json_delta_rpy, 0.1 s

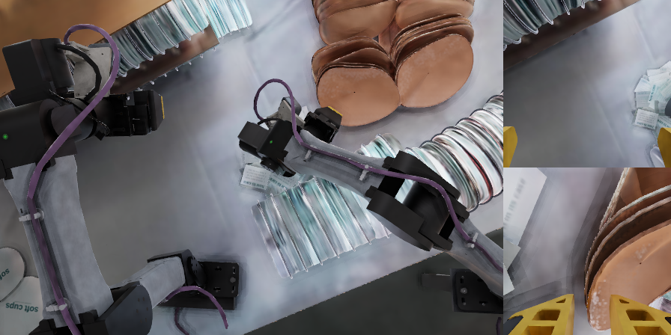R 335 22 36, 64 -45 -62, 49 -39 78, 19. L 275 352 309, 45 -1 -89, 0 -100 1, 93. Camera 39 21 932, 21 18 -96, 4 -98 -18

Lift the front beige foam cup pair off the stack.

{"right": {"position": {"x": 0.8, "y": -1.1, "z": 6.6}, "rotation": {"roll": -1.2, "pitch": -1.5, "yaw": 0.5}, "grip": 0.12}}
